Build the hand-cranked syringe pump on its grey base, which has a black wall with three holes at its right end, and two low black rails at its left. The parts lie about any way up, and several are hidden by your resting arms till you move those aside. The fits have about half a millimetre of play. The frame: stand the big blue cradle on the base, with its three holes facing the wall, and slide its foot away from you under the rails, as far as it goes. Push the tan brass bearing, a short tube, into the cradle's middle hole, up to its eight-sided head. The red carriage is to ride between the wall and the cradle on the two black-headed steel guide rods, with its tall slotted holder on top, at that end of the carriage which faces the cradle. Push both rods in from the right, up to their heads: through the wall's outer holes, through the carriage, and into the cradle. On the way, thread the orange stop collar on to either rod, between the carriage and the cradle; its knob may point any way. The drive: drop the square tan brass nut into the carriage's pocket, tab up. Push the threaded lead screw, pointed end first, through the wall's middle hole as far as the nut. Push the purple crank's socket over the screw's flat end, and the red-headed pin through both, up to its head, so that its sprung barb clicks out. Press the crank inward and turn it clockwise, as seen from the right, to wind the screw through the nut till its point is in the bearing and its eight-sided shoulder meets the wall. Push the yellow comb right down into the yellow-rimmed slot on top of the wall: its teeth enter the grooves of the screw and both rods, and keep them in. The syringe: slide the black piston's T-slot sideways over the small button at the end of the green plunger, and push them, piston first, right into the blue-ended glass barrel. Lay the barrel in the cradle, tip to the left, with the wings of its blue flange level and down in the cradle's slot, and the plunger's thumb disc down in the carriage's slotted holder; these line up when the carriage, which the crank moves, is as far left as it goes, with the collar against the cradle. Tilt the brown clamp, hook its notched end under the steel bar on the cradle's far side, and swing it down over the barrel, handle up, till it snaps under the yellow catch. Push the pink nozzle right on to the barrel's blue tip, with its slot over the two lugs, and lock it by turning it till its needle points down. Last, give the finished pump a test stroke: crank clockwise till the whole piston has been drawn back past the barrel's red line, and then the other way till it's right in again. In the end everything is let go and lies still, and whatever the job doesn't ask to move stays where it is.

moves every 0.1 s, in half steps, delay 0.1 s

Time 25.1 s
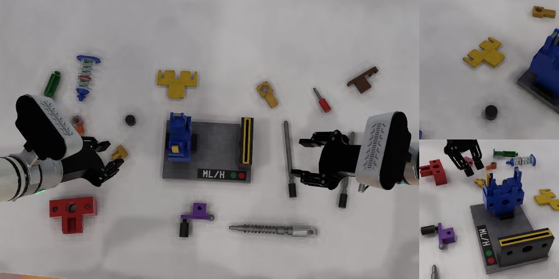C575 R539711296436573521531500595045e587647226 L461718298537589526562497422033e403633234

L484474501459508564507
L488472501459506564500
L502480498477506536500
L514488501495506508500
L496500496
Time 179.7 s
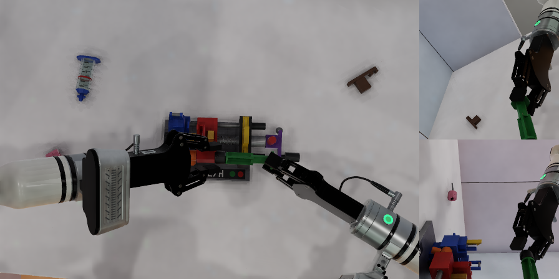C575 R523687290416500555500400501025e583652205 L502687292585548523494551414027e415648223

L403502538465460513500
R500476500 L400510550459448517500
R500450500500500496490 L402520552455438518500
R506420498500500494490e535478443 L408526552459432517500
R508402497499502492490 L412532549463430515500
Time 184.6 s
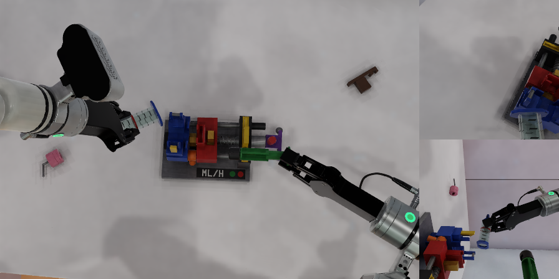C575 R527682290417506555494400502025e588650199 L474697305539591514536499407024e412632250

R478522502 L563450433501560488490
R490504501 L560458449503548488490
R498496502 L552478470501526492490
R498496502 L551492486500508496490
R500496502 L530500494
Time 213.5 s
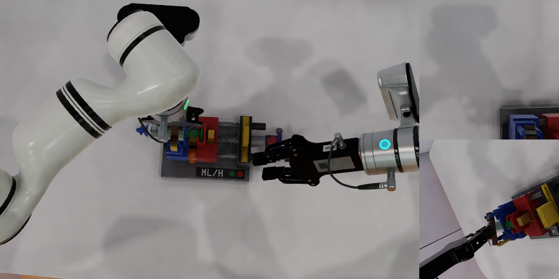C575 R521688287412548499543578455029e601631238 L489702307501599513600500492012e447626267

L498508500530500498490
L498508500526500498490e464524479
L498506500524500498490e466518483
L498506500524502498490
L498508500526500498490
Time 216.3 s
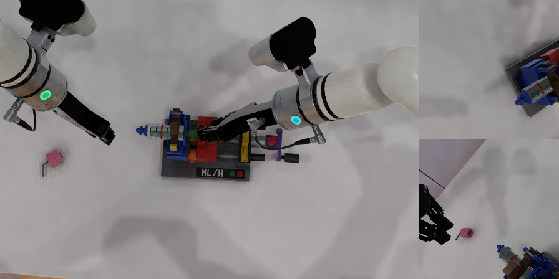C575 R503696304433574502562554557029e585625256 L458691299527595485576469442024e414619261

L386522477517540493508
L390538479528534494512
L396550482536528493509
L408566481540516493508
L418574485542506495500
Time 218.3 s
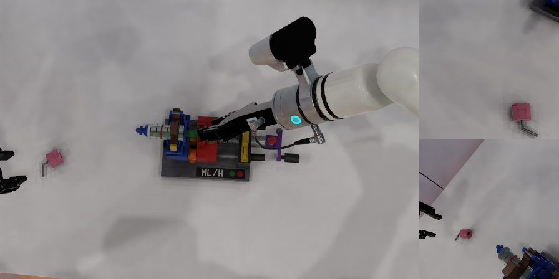C575 R502696304433574502562554557029e584625256 L426713295533592520550500413041e396631226

L561534533500500500495
L548542526500502500494
L529548516
L513542507
L510532503
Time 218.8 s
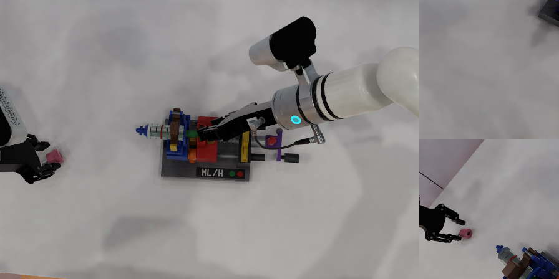C575 R502696304433574502562554557029e584625256 L436723301534592519550500413035e402635232

L502520500500500502477
L502508498500500502477
L500502500500500500485
L498502496498500500489
L498502496498498500489
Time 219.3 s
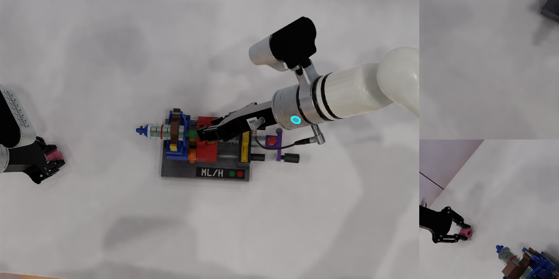C575 R502696304433574502562554557029e584625256 L436725301533592520549501413024e403637233

L498502498498498500489
hold
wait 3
L500482498
L500462498500502500490
L517456507512514501490
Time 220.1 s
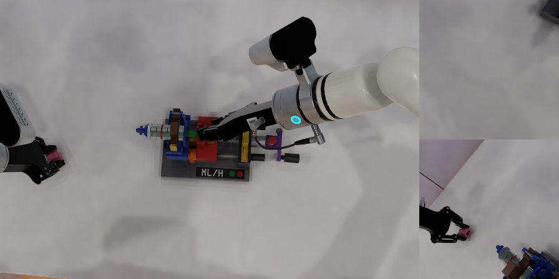C575 R502696304433574502562554557029e584625256 L437722301534592519549500413024e403636232

L533460513520522502490
L562462519533538505490
L578460524543548509490
L590458523547550508490
L588458525547548510490
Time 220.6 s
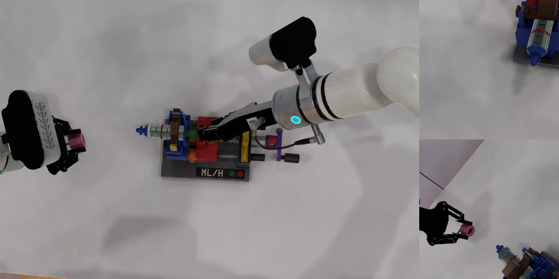C575 R502696304433574502562554557029e584625256 L453711306538586535515532406024e402637228

L576472520537536511490
L563486515527526508490
L547506506514514505490
L538516501e532526497
L524512498e524518496
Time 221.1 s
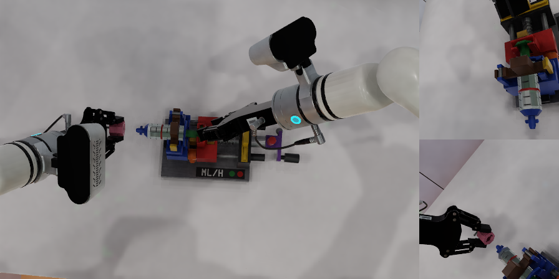C575 R502696304433574502562554557029e584625256 L467708309541580544493550414024e405640227

L508506499
hold
hold
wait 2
L506498502
L512496501
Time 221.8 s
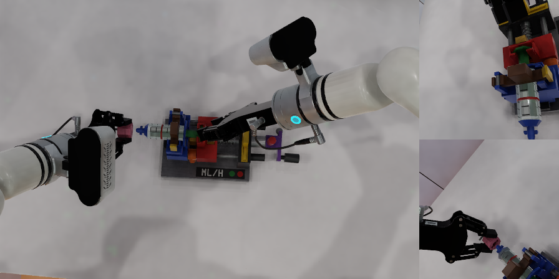C575 R502696304433574502562554557029e584625256 L469710309541580544494551414024e408643226

L510498499
L512498497
L514500497
L512500497
L512500497
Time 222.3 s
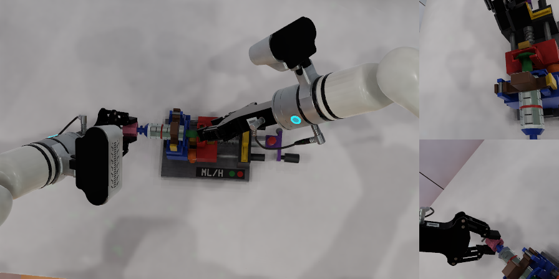C575 R502696304433574502562554557029e584625256 L472709309541580544494551414024e409643227

L514500497
L514498497
L514498497
L514500497
L514498497
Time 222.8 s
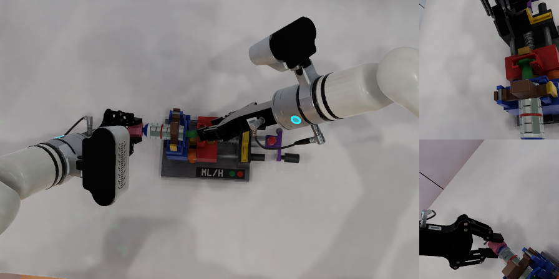C575 R502696304433574502562554557029e584625256 L474709309541580544494551414024e410644227

L508498497
L506498498
L506500498
L506500498
L504498498
L500500500
hold
L498498500
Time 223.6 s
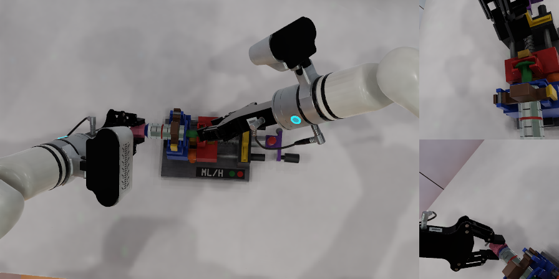C575 R502696304433574502562554557029e584625256 L474709308541580544494551414024e411644227

L496498500
hold
hold
hold
L496500500512500501490
L496500500524498500490
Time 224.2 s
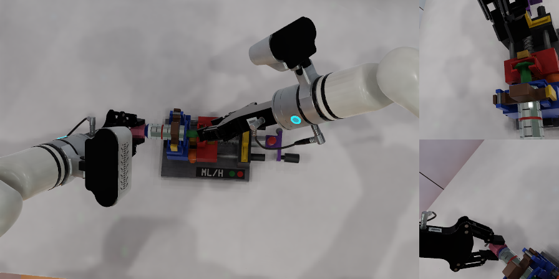C575 R502696304433574502562554557029e584625256 L474709309541578546493553416024e411645224

L498504498528498498490
L498502498528498498490
L498502498528498498490
L498502498528500498490
L496502498516498497490
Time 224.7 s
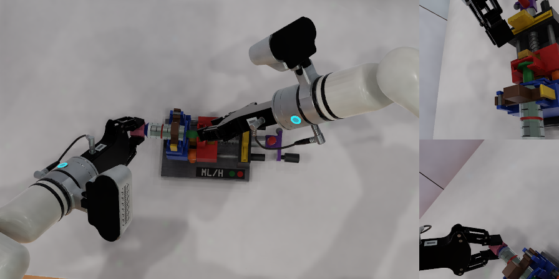C575 R502696304433574502562554557029e584625256 L474709309543563565494574432024e413647210

L496502498
hold
L498504498
L498504498
L498504498
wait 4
L500500500500500502516
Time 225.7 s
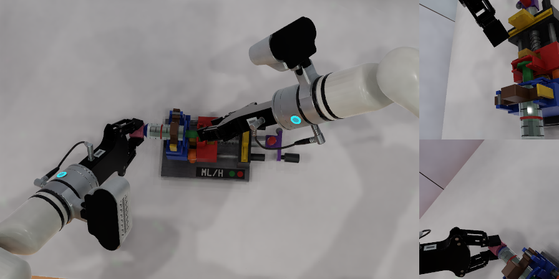C575 R502696304433574502562554557029e584625256 L474709308542561567496575434024e413647207

L500500500500500502516
L500498502500500500513
hold
hold
hold
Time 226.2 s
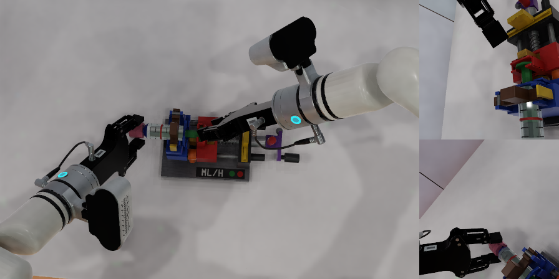C575 R502696304433574502562554557029e584625256 L474709308542562567495575434038e411646211

hold
L500502500483504493500
L500504498465508487500
L496500504461510487500
L498500504459510487500
L500500502465508489500
L500496502471506492500
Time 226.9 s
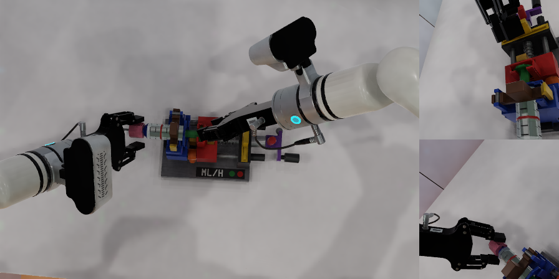C575 R502696304433574502562554557029e584625256 L474710308554574540497550413038e403637229

L502498500471504494500
L502498502471504492500
L504498500471506492500
L506498498469506494500
L510496499476504496500
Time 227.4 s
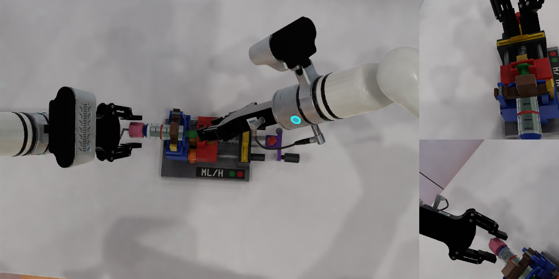C575 R502696304433574502562554557029e584625256 L473711308559579518496525403038e406632245

L510496499480504496500
L508498497480504496500
L508496499480504496500
L510496499486504497500
L510496499490502499500
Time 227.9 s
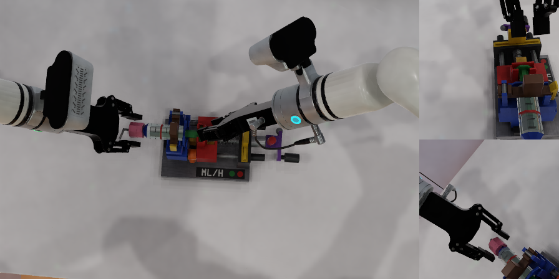C575 R502696304433574502562554557029e584625256 L473711308561579504494509401038e413628255

L508498497494502498478
L506498498498502498478
L506500498500500498485
L504500498500500500493
L504500498500500500493
